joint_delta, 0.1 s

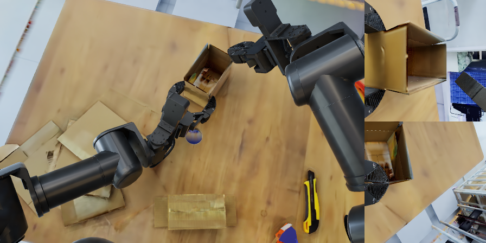R joints -50 -21 49 -80 -16 56 37, 582 -27 168, 30 52 -80, 87 -50 0, 0. L joints -15 24 -56 -81 35 0 29, 499 38 53, 87 -26 -42, -29 -96 0, 80. Camera 163 -2 906, 27 7 -96, 26 -97 0

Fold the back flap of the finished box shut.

L493563484481501488398485
